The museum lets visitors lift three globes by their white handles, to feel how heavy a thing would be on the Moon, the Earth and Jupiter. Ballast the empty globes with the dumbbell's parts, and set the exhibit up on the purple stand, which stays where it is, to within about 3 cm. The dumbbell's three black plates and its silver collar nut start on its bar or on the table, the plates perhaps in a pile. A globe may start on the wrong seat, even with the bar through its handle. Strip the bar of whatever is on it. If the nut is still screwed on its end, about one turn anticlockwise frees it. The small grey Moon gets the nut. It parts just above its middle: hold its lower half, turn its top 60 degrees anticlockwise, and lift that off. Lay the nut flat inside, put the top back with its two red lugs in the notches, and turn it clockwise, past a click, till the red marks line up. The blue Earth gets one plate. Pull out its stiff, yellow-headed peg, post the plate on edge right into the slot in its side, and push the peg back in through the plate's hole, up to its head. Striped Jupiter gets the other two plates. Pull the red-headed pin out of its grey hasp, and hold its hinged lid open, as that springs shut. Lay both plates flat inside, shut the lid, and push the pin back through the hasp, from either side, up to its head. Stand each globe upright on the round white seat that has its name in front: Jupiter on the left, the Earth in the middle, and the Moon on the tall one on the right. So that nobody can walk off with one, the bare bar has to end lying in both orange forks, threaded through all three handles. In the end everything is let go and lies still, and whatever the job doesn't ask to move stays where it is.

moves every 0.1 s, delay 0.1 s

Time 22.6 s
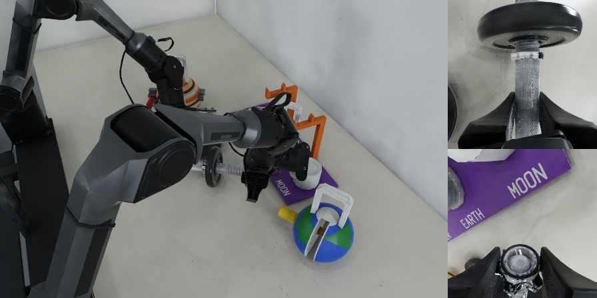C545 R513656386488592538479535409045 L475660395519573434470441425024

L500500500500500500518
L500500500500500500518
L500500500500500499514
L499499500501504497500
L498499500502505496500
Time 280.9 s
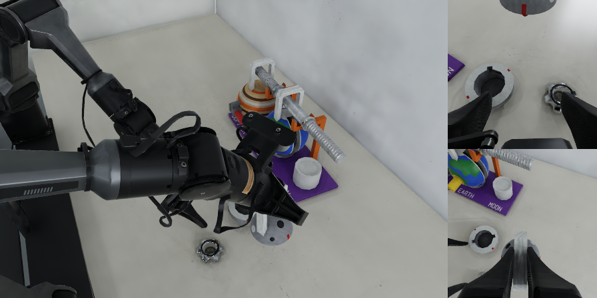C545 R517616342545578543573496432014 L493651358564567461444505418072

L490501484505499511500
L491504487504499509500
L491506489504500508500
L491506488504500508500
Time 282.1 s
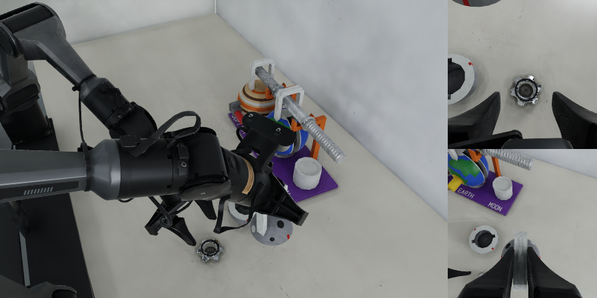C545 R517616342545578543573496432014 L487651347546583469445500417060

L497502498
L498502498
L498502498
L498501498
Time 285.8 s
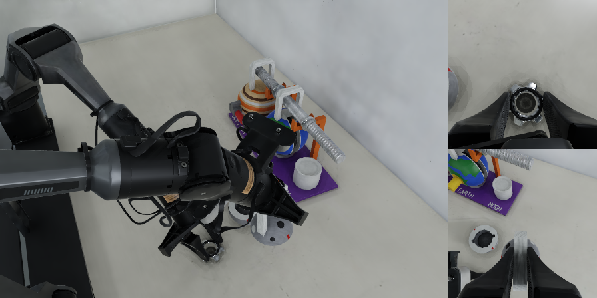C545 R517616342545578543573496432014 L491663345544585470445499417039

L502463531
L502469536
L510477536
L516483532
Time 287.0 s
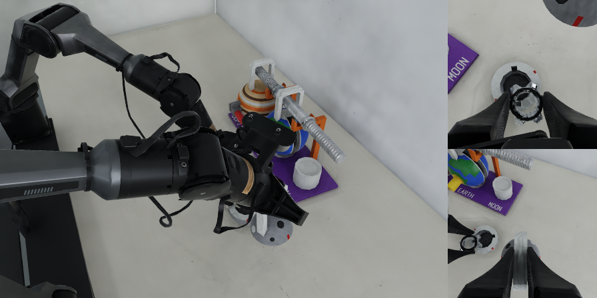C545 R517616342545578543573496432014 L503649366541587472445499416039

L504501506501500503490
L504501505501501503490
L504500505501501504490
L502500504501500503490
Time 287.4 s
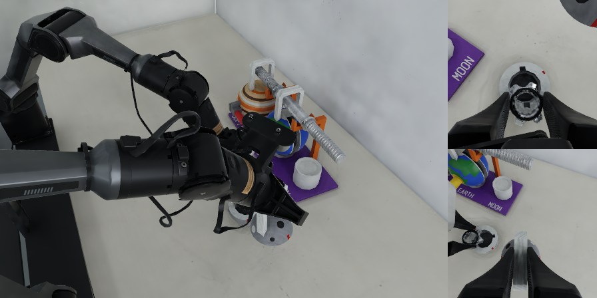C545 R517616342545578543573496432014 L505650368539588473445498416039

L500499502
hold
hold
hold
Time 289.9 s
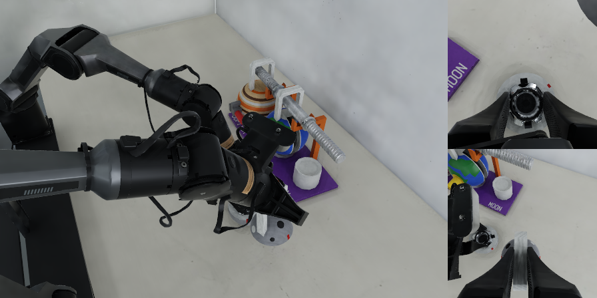C545 R517616342545578543573496432014 L509655366537589474446498416039

L499503498
L499503498
L499502498
hold
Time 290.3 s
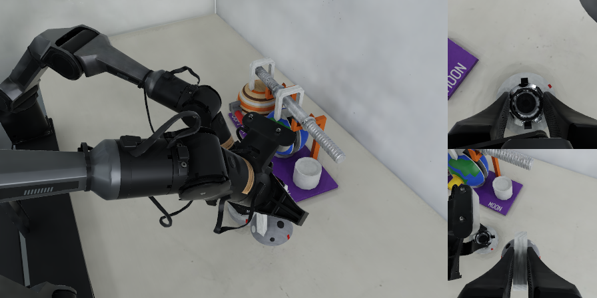C545 R517616342545578543573496432014 L509656366537589474445498416039

hold
hold
L500500499500500501514
L500500499500500501512
L500499500500500500509
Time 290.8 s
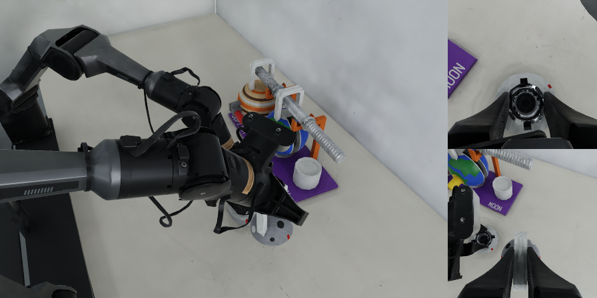C545 R517616342545578543573496432014 L510656365537589473445498416049

L499500501
L499501501
L499501501
L498488502
L497474502
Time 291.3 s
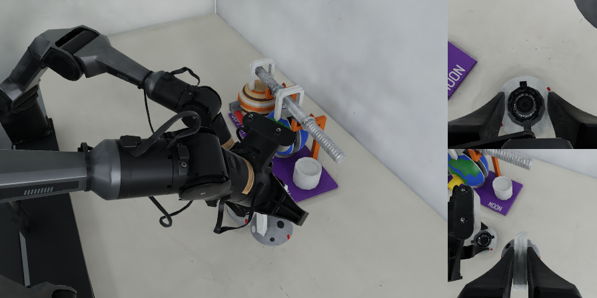C545 R517616342545578543573496432014 L509656365537589473445498417049

L497474502500499493500
L499476501500497485500
L501485500498497478500
L502491500497497475500
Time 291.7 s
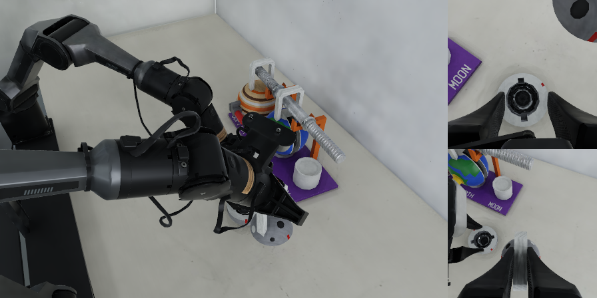C545 R517616342545578543573496432014 L507650365546585474446503416049

L501493503494498475500
L500493505492499475500
L497493507489502477500
L494494507487504478500
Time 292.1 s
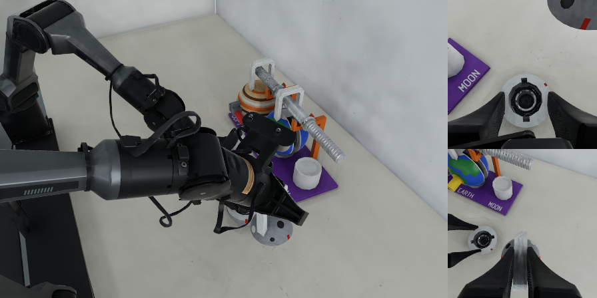C545 R517616342545578543573496432014 L506651366564571471449510414049

L493497510485506480540
L494500514483507481540
L493502513484508483531
L492504510485509486512
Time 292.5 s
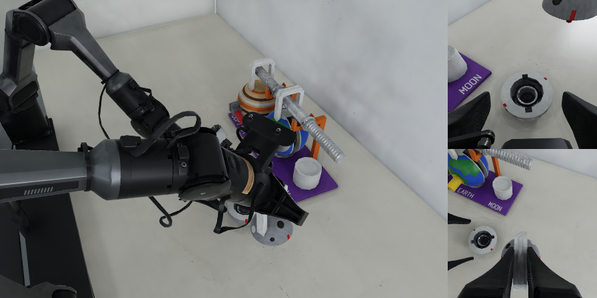C545 R518616342545578543573496432014 L503651370575548455445507417092

L492507508487508489500
L494505505492505494500
L495504504493504495500
L495505504494503496500
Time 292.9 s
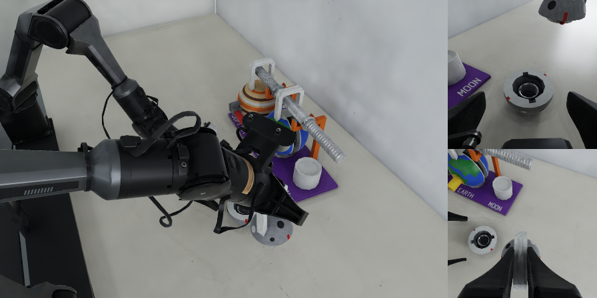C545 R518616342545578543573496432014 L501653372576536446441504419095

L494507504494504496500
L493508506494504496500
L493507506494504496500
L493506505494504496500
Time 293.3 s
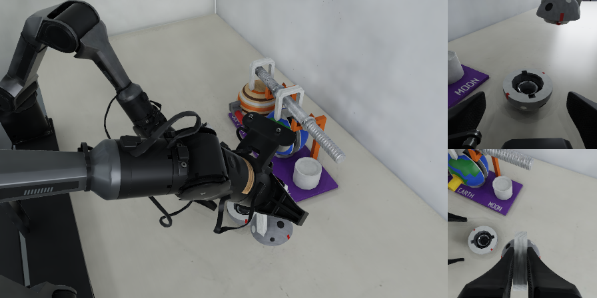C545 R518616342545578543573496432014 L500655373576530442439502421095

L495504503495503497500
L496503502497502498500
L497502501
L497502501
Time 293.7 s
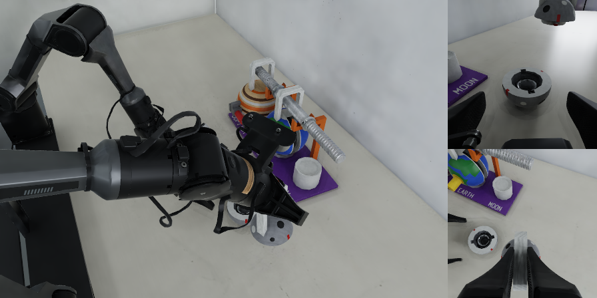C545 R518616342545578543573496432014 L499655374575525439437500422095

L497503502
L497503502
L498502501
L498501501
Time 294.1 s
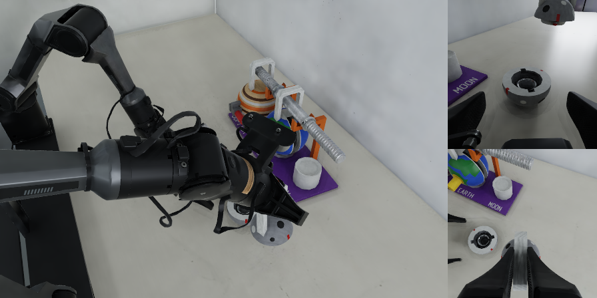C545 R518616342545578543573496432014 L499656374575524438437500423095

L499501500
hold
hold
hold
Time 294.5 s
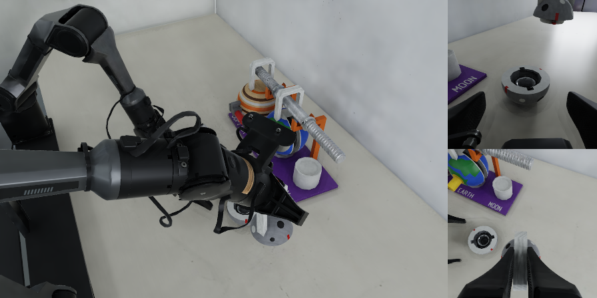C545 R518616342545578543573496432014 L498656374575524438436500423095

hold
R496505514499496502490 L508502492500501500500
R492510528497492504490 L516505485500502500500
R489511536497490505490 L521506481
R488511539496490505490 L519506480
R487511538496490505490 L515506482
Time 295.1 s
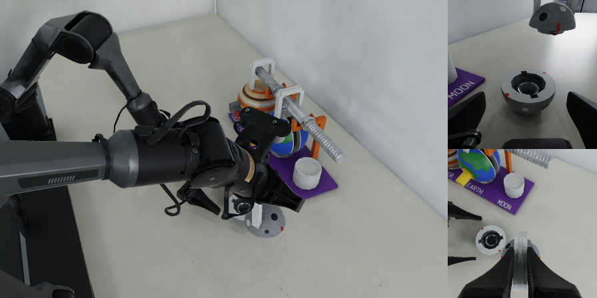C545 R515620349538581544579496438014 L503658371574523437435500424095

R488511536496491505490 L513505485
R491507524498494504490 L509503490
R492505520498495503490 L507502493
R492504518498496502490 L506501495
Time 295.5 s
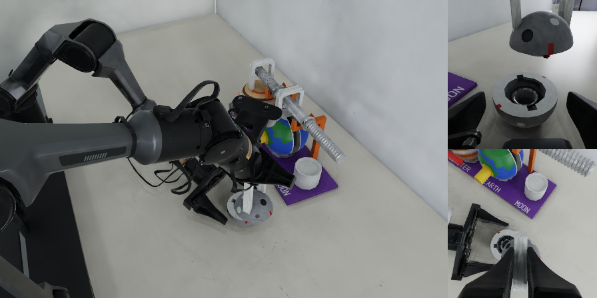C545 R512624360530585544584498447014 L506659367573524436434501425095

R492504519498496502490 L506501495
R493503516498496502490 L506500495
R494502513499497502490 L505500496
R494502511499497502490 L505500496
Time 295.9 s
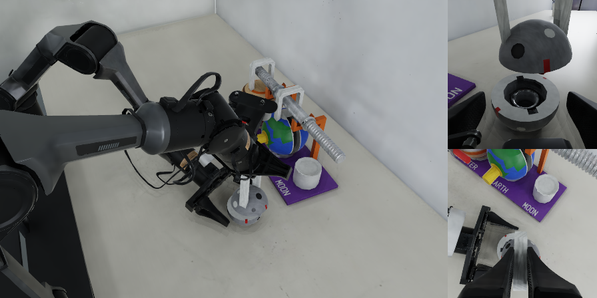C545 R511626365527586543587498450014 L507660366573524436434501425095

R495501510499498502490 L504500496
R495501510499498502490 L504500496
R495501510 L504500496
R495501509499498502490 L504499497
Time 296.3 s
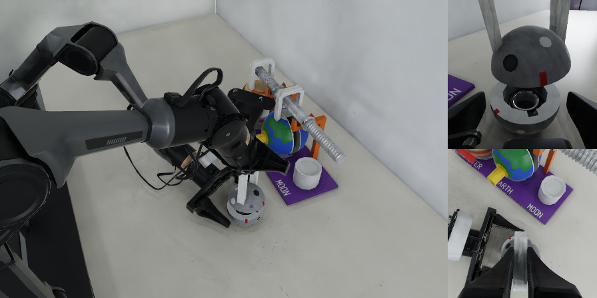C545 R510627368525587543588498452014 L508660366573524436434501425095

R496500506 L504499497
R497499503 L504499498
R497498502 L503499498
R497498502 L502499498
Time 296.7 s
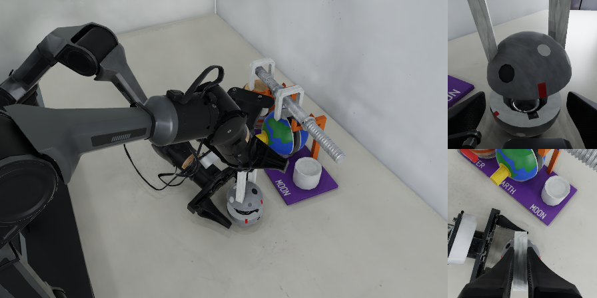C545 R509627369524587542588499453014 L508660365573524437435500424095

R498498502 L502500499500500500460
R498498502 L501499499500500500460
L501499500500500500460
L500500500500501500460
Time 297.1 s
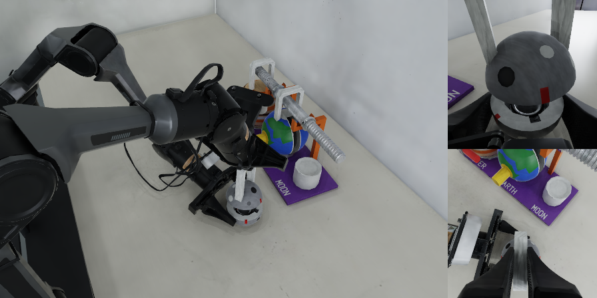C545 R509627369523587543589499454014 L509660365574524437435500424075

L500500500500501500460
L500500500500500500460
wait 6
R501508500
R501515500500500499490
R501516500
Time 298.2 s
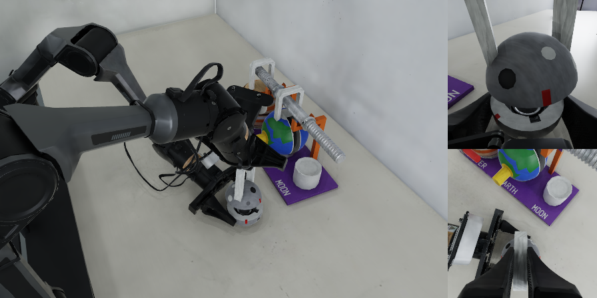C545 R509628369523588542588499453014 L509660365574524437435500424075

R501511500
R501505501
R501505501
R501508502
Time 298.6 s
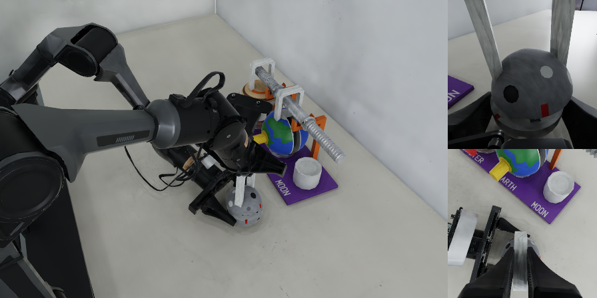C545 R509631369524588542588498453014 L509660365574524437435500424075

R501509500502501499490
R501509499503501498490
R500507497505501497490
R499505496507501496490
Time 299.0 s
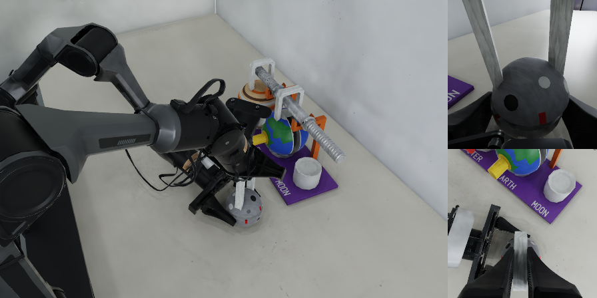C545 R509633369524587543588498453014 L509660365574524437435500424075

R499505495505501497490
R499503495505501497490
R498504494505501498490
R499504495505501498490
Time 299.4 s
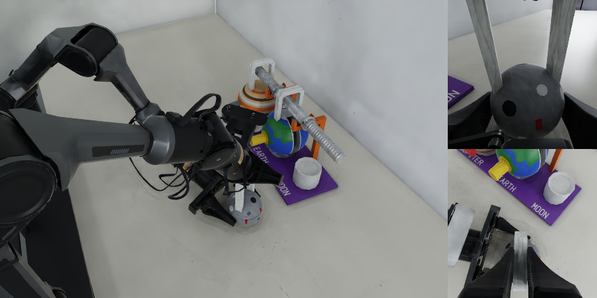C545 R508634368527584547589498454014 L509660365574524437435500424075

R499503496503501499490
R499502498
R500502498
R500503498
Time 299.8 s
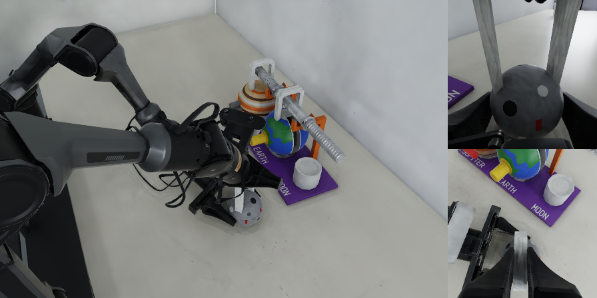C545 R508635368528582550589498454014 L509660365574524437435500424075

R500503498
R500502498
R500502499
R500502499
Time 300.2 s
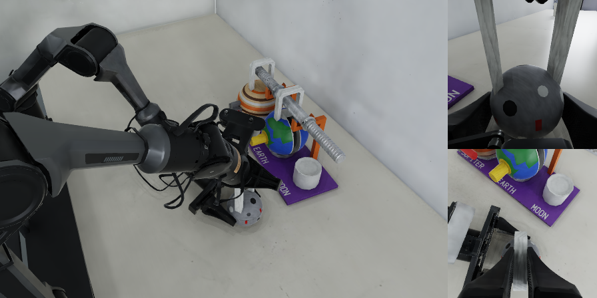C545 R508635367529582550588498453014 L509660365574524437435500424075

hold
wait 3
R499501500500507500490
R499501501500515500490
R500501501500521500490
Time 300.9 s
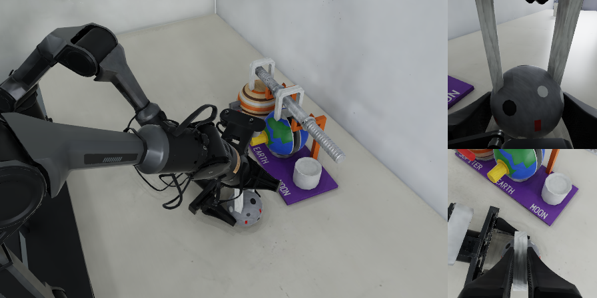C545 R508635367531581549586499449014 L509660365574524437435500424075

R500501501500522500490
R500501501500522501490
R500502500500523501490
R500502500500524501490
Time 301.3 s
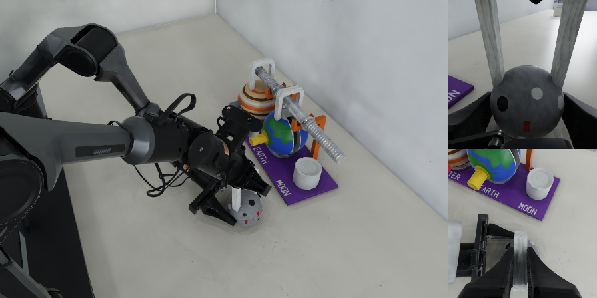C545 R508635367543581539569498428014 L509660365574524437435500424075

R500502500500525501490
R501502500500525501490
R501501499500525501490
R501501499500525501490
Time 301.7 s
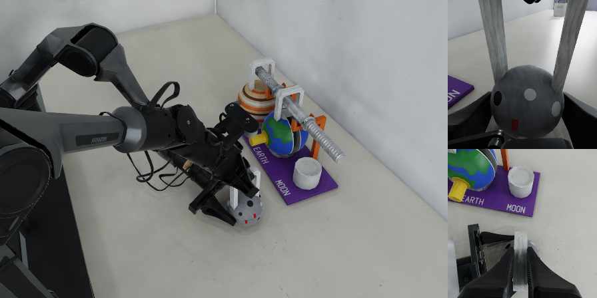C545 R509635367551581528551498414014 L509660365574524437435500424075

R501501499500526501490
R501501499500526501490
R501501499500527501490
R500501499500526501490
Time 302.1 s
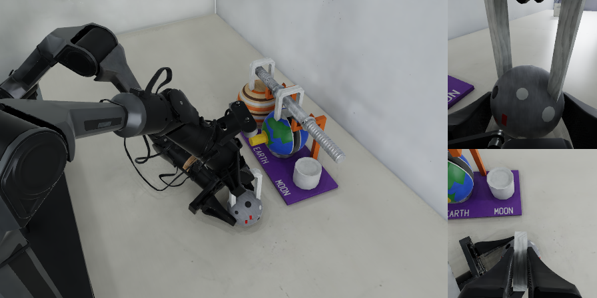C545 R509635367557582511523497403014 L509660365574524437435499424075

R500501498500527501490
R499501498500519500490
R499501499500511500490
R499501499500505500490
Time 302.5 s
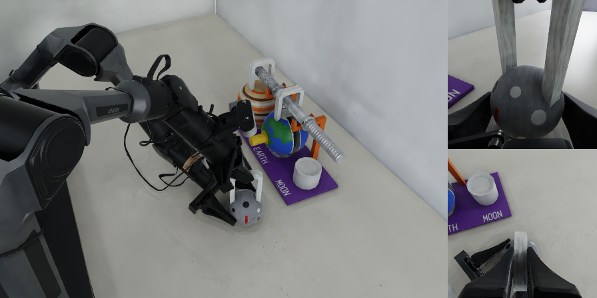C545 R509635367558581500504497400014 L509660365574524437435499424075

R499501500500503500490
R499501501501503500490
hold
hold
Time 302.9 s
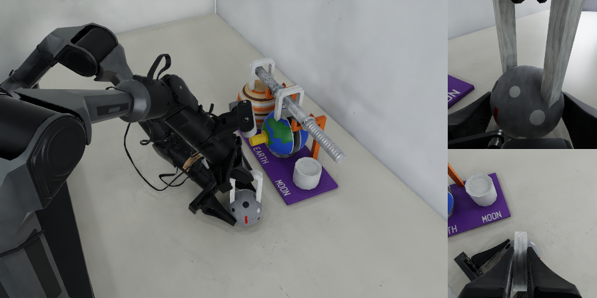C545 R509635367558581499502498400014 L509660365574524437435499424075

hold
hold
hold
hold
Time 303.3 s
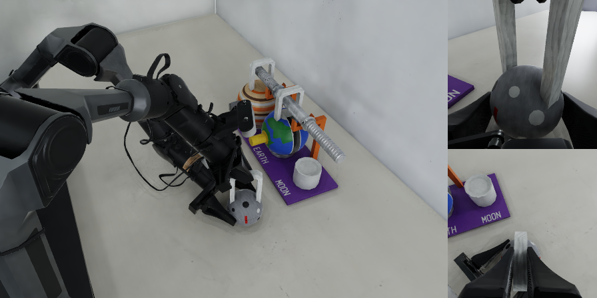C545 R509635367558581499501497400014 L509660365574524437435499424075

L500500500500501500521
L500500500500500500521
L500500500500500500517
hold
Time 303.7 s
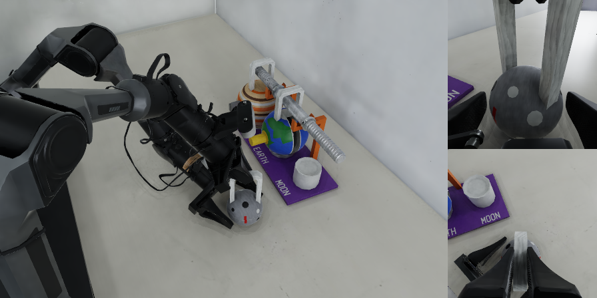C545 R509635367558581498499498400014 L509660365573524437435500424094

hold
hold
hold
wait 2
L490497510
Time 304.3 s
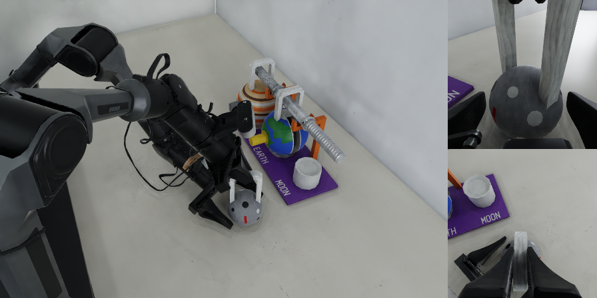C545 R509635367558581498500498400014 L509660365573524437435500424095

L479493521
L481492518
R502486499 L480485521
R504471498 L476482523499501497500
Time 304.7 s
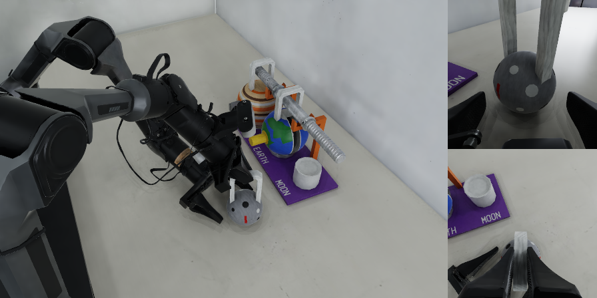C545 R509635367558581498501498400014 L503660371573527438436498424095

R504473498 L481485517500501497500
R519472496500498498490 L491488509500501497500
R536470494501495496490 L498491503
R542470493501494495490 L499492501
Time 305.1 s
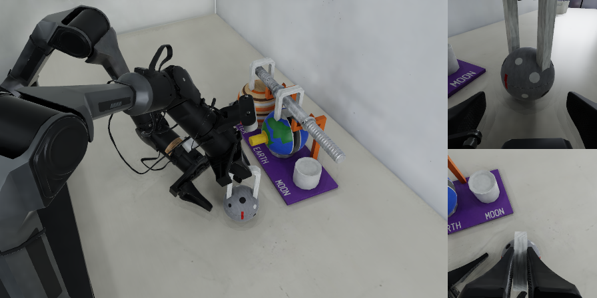C545 R511632367554584499503496400014 L498658375573526437435499424095

R545471494502492495490 L499493501
R546472497502491495490 L499493500
R546474497502491495490 L499494500
R547475496502491495490 L500496500
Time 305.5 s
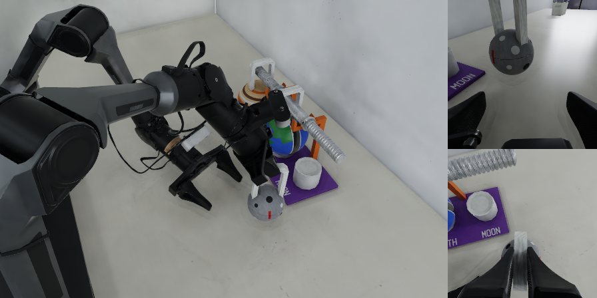C545 R524628365554584504512497401014 L498657375573525437435500424095

R549475496501490495490
R547474496501490494490
R547474496502490494490
R544474496502490494490
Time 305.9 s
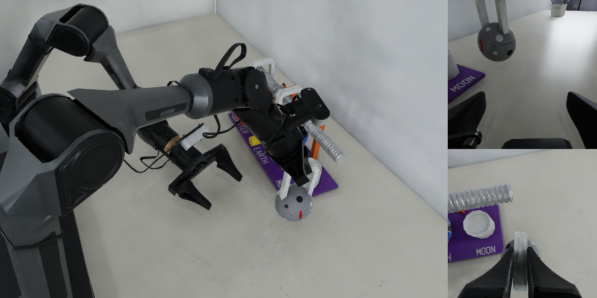C545 R538627364553584509522497403014 L498656374573525436434500424095

R540474496502491495490
R530475497502494495490
R526475499502495495490
R523475499502495495490
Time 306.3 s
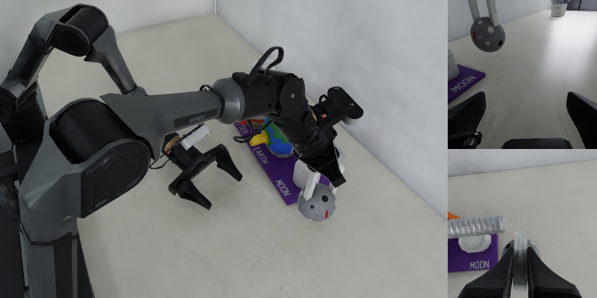C545 R547626364551585514530498405014 L498656375573525437435500424095

R521476498501495495490
R518476496501496496490
R516477496501497496490
R514477496501498496490
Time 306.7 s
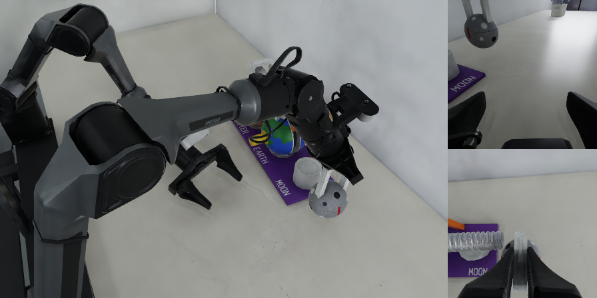C545 R552625365550585518535499406014 L498656375573525437435500424095

R514477496502498496490
R514477496502498496490
R513477496501499496490
R510478495501500496490
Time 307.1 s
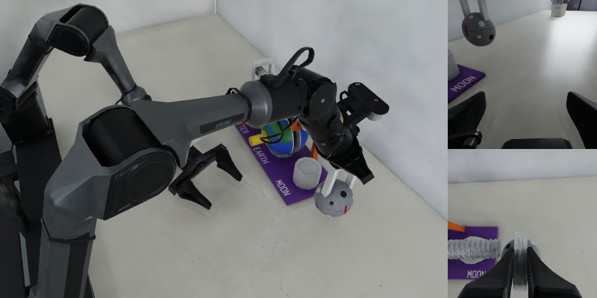C545 R555624365549585520538500408014 L498656375573525437435500424095

R507478495501500495490
R506478495501500495490
R506478495501501495490
R506478495501501495490
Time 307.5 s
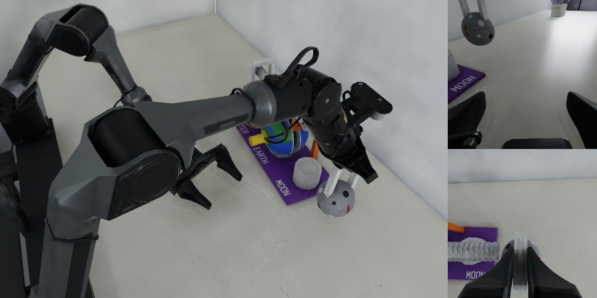C545 R556624365548585521539500408014 L498656375573525437435500424095

R506478495502501495490
R505481496502501496490
R503484497501501497490
R502489499
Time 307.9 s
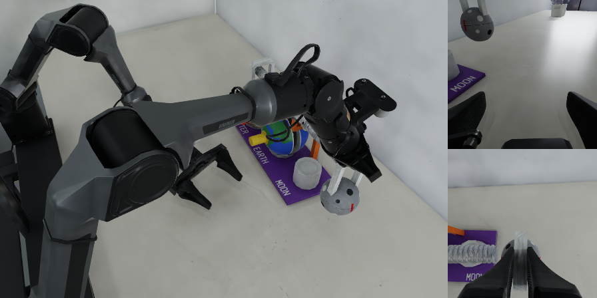C545 R557620364551584521538500408014 L498656375573525437435500424095

R500495499
hold
hold
hold
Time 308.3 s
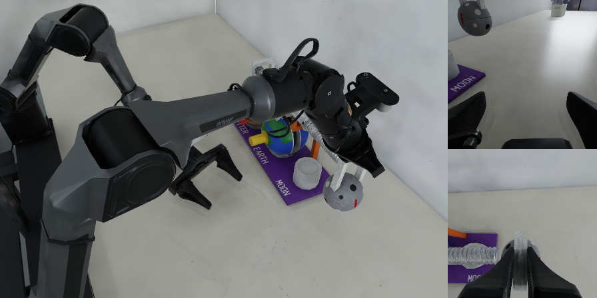C545 R557619364552583522538500408014 L498656375573525437435500424095

hold
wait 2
R496503506500501499490
R493505512501503498490
R495504511501503498490
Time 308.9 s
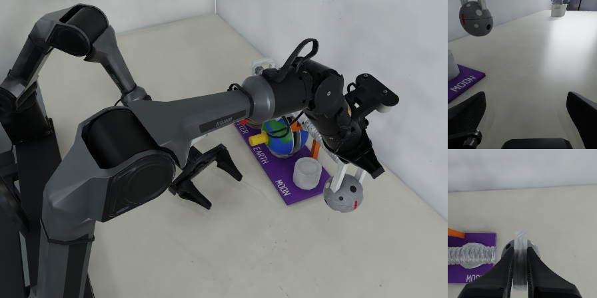C545 R557619364552583520537499407014 L498656375573525437435500424095

R498501510502501498490
R497498514
R496498519
R494499525
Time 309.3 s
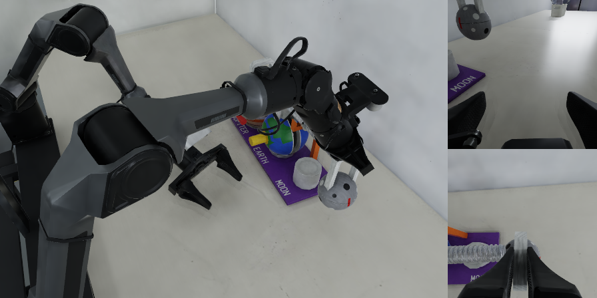C545 R555620367553583519535499406014 L498656375573525437435500424095

R492499529
R491502528
R491504526
R491504526
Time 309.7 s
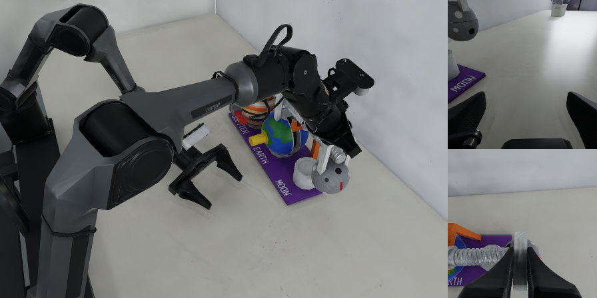C545 R551619377554581521536500407014 L498656375573525437435500424095

R491504526
R491504526
R491504524
R494504517
